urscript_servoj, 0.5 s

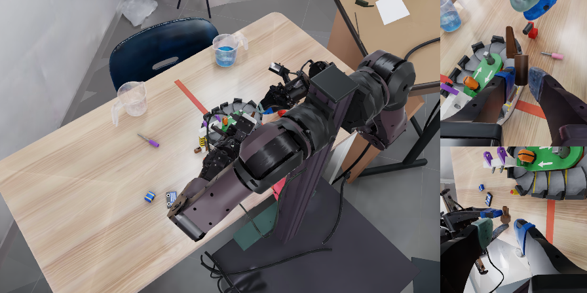R joints -9 15 2 120 63 -19 -65, 236 -45 184, 36 69 -63, -2 -67 -74, 22. L joints -23 -50 68 101 -19 -10 -7, 227 4 148, 39 -83 -39, -92 -35 -18, 14. Camera -261 462 1105, 43 -31 -85, -59 -81 0
servoj([-0.1634, 0.2681, 0.0326, 2.0888, 1.0993, -0.3367, -1.1294]) # right
rq_move(195) # right
servoj([-0.4018, -0.8688, 1.1831, 1.7607, -0.3344, -0.1808, -0.1182]) # left
rq_move(216) # left

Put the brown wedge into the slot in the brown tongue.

servoj([-0.1377, 0.2310, -0.0237, 2.0215, 1.0633, -0.3147, -1.0842]) # right
rq_move(200) # right
rq_move(255) # left
